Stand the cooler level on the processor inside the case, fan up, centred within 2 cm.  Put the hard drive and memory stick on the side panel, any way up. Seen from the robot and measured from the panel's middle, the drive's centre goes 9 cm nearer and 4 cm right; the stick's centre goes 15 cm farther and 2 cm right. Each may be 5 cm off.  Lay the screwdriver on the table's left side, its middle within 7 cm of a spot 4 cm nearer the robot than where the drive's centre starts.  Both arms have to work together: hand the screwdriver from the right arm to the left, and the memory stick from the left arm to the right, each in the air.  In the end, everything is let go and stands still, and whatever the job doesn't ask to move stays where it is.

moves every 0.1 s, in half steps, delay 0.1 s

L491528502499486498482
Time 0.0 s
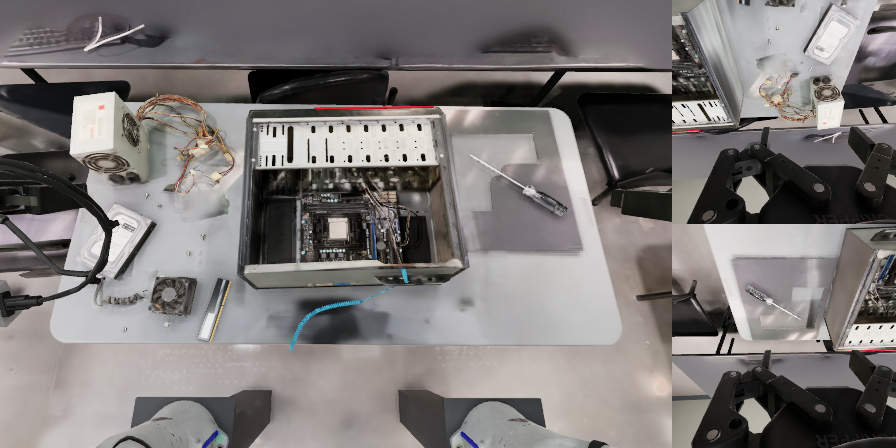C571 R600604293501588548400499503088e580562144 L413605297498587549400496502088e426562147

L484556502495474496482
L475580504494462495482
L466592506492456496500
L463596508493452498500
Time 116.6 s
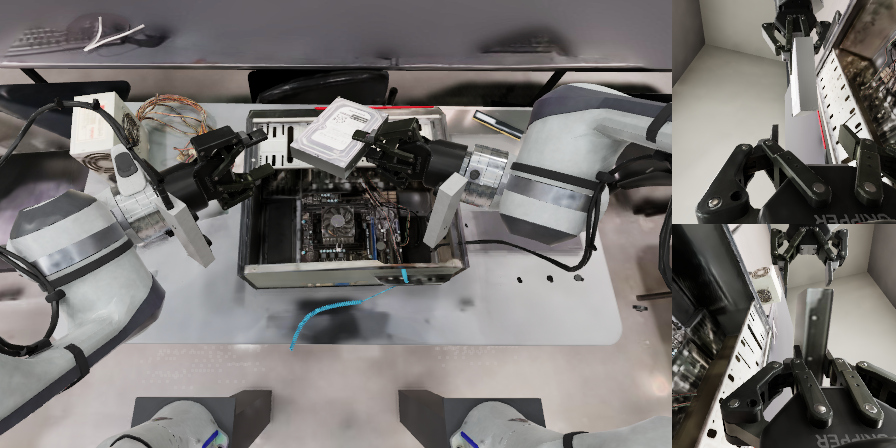C571 R515628329411521539490405528025e584536216 L475625322584513553500597476070e430535201

R605486479483504475490 L432472431
R604490480482504473490 L453476446
R602494482482504473490 L475480461
R602494484482504473490 L494484472
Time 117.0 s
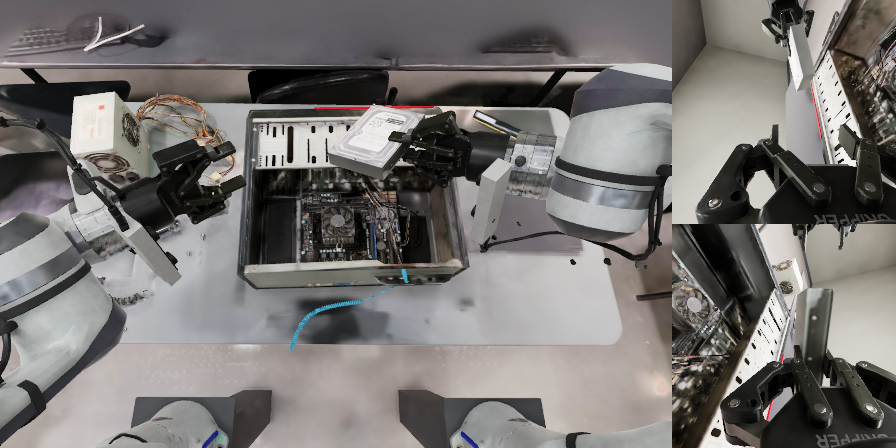C571 R530629328415538536475410537025e589535208 L466623317583512554501597477070e431536194

R601494487482504473490 L501486479
R601492493482504473490 L502488480498504497500
R602490497484506472490 L501488482498504497500
R600490501484506472490 L501488482
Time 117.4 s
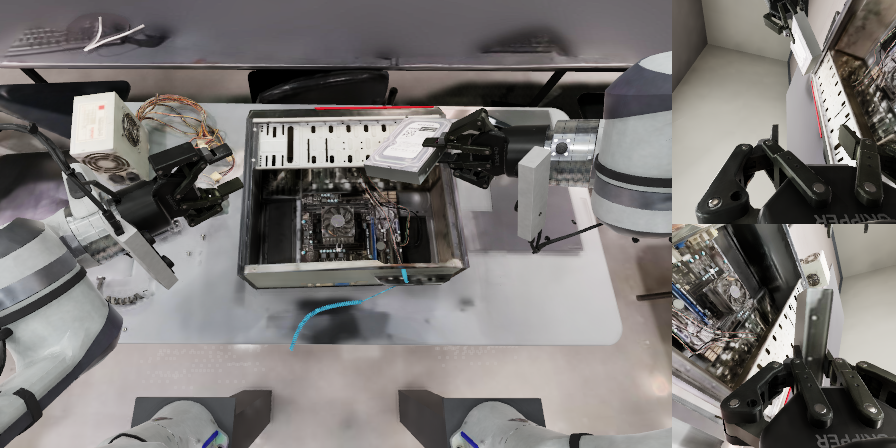C571 R545630326422554531462419545025e591535204 L466623316583512554501597477070e431536193

R600490501484506472490 L501488484
R598490502484504472490 L501488484
R597490501484504472490 L501488484
R596490499482502473490 L501488484
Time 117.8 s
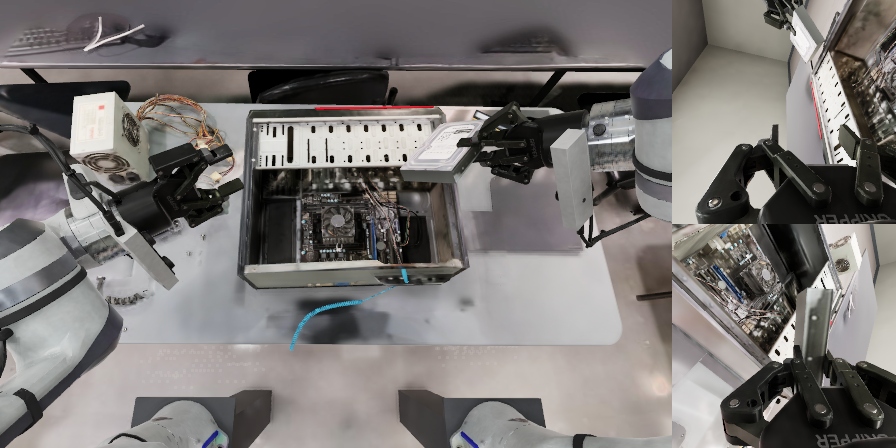C571 R560631326432569526450431552025e591535202 L467623316583512554501597477070e431536193

R596492499482502473490 L501488484
R594494500481502472490 L501488484
R595498505481502472490 L499488486
R595504508480502470490 L499490488
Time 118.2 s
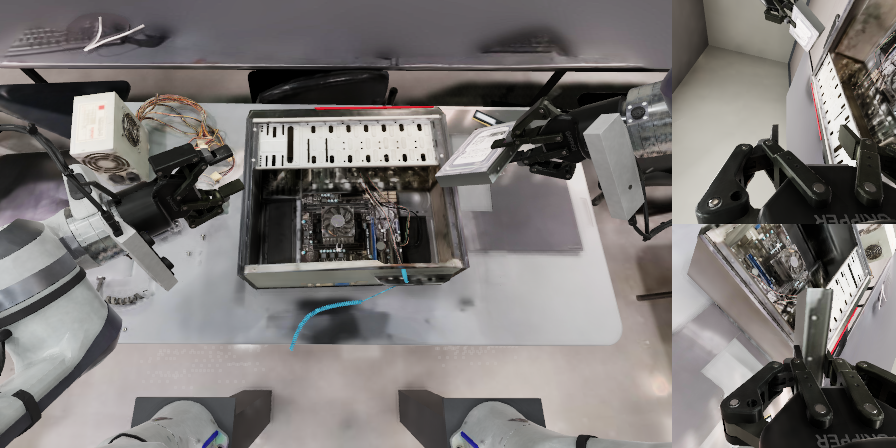C571 R574631325443580520441443557025e591535202 L467623315584512553502597476070e431536192

R595508512480502470490 L498492491
R595514512478502469490 L499496493
R597518514478500469490 L499498496
R594526513478500469490 Le489500496
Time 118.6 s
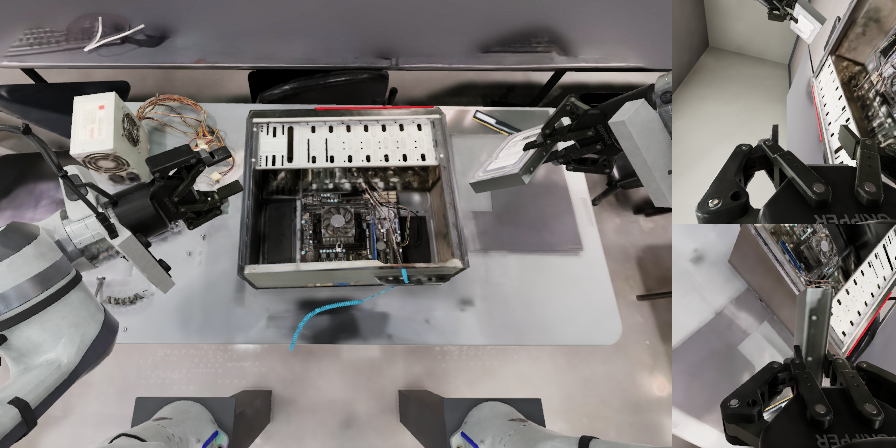C571 R589632324456589512433459562025e590535205 L467622314584511553502597476070e431537190

R592532515478500469490 Le490500497
R588542515478502469490
R585550515480502470490 L506500498
R575560515481500472490 L509500498
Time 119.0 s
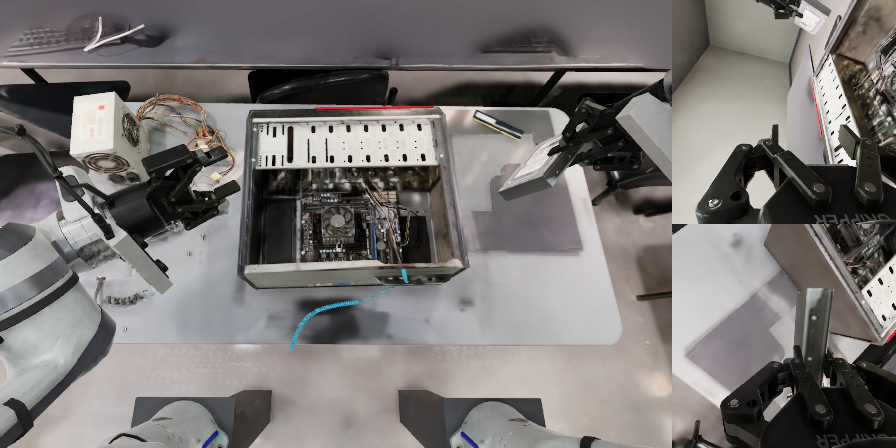C571 R602638325470595504428475565025e589535213 L465622314584511553502597476070e431537190

R568568516483500475490 L509500498
R556578517484500477490 L508500497
R550584519488502479490 L508500497
R546590520490502480490 L508500497
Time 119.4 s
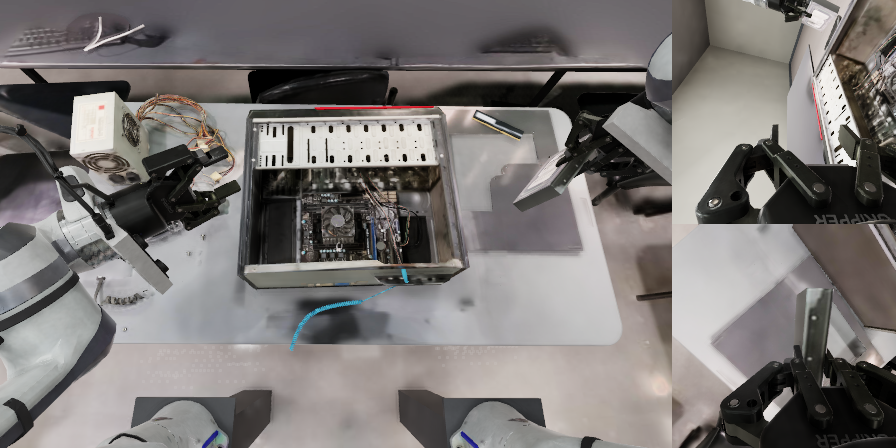C571 R610648325480598496426488566025e588537222 L466622314584511553502597476070e430537190

R543592520491500479490 L508500497
R539592518491500482490 L509500498
R533590517493500485490 L506500498
R524566514496500488490
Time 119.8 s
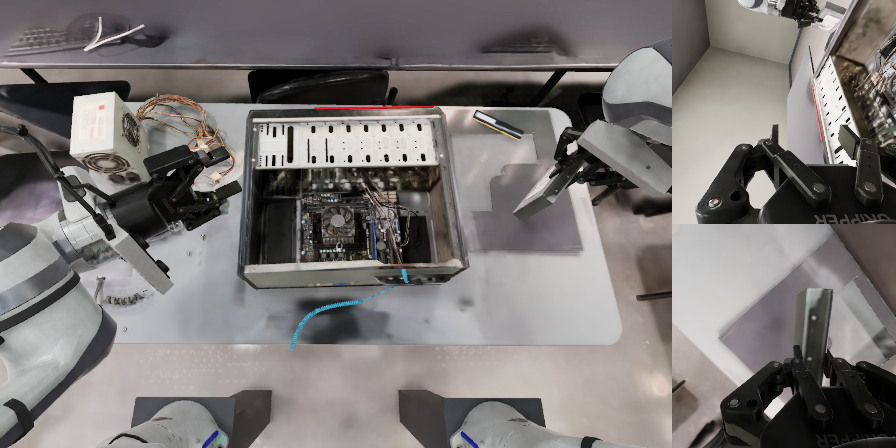C571 R615662326488599491425497567025e588539231 L467622314585511552503597476070e430537190

R518558514498500491490
R513550513
R511546511
R507538509
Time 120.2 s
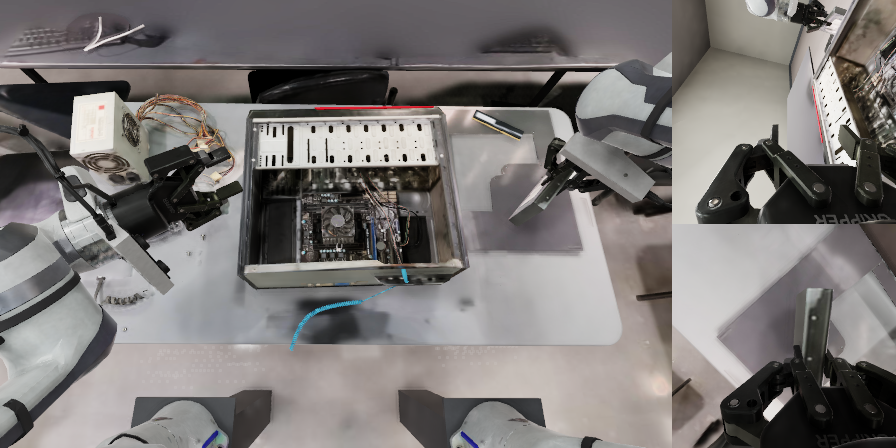C571 R616670326491599489425500566025e587542237 L467621314585511552502597476070e430537190

R506536508
R503532508
R501526507
R501524507
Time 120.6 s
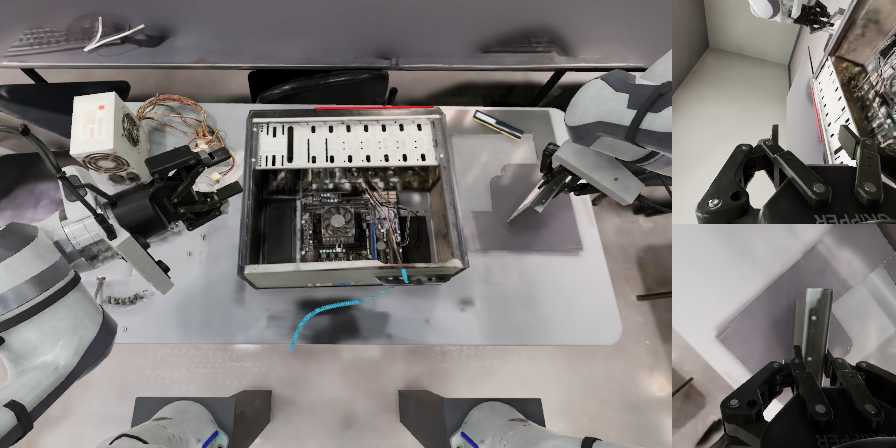C571 R617674326492599489425502566025e587543240 L467622314584511552502597476070e430537190

R498524507
R498522507
R498524507
R498526507
